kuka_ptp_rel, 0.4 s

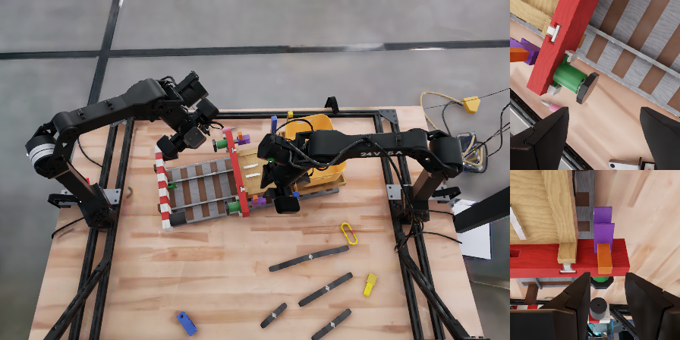R joints -8 100 81 -43 -10 165, 25 -27 164, -11 51 -85, -98 -20 1, 23. L joints 33 94 81 -60 5 85, 187 155 168, 7 -30 -95, -62 74 -28, 50. Camera -315 -10 1017, 43 1 -90, -1 -100 -1

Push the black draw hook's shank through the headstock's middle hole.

R: GRIP(23.6)
L: PTP_REL {A1 11.04, A2 1.89, A3 -5.69, A4 3.46, A5 2.79, A6 -22.28}
L: GRIP(49.6)
